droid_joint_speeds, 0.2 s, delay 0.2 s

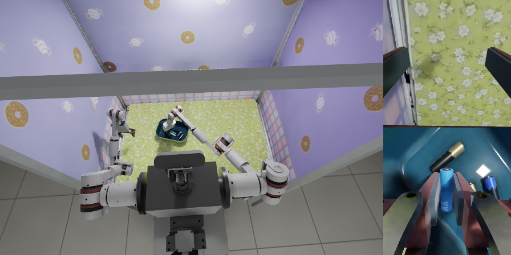R joints 151 -112 -128 -47 24 91 12, 533 122 48, 20 19 -96, 54 -84 -5, 13. L joints -114 -86 102 -113 -13 133 -19, 477 399 108, 2 -2 -100, -1 -100 2, 78. Camera -162 -27 1298, 50 -3 -87, -7 -100 -1

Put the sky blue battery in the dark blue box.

[-0.03, 0.09, 0.04, -0.24, 0.03, 0.21, 0.03, 0.57, 0.00, 0.00, 0.00, 0.00, 0.00, 0.00, 0.00, 0.00]
